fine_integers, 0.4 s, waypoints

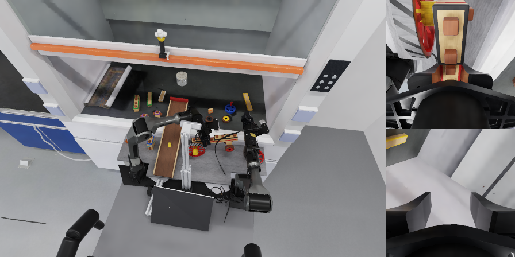R 290 -275 225, 100 6 -4, 0 54 84, 50. L 177 -79 99, 0 -36 -93, 98 20 -8, 31. Camera -461 -101 1108, 57 10 -82, 17 -98 1
29019,-27538,22466,7580,14946,8189,5003,17742,-7935,9922,18030,22460,-4178,3126

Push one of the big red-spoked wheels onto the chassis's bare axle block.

29115,-27167,23310,6860,14612,8201,5028,14947,-7313,6942,21930,20272,-2969,1533
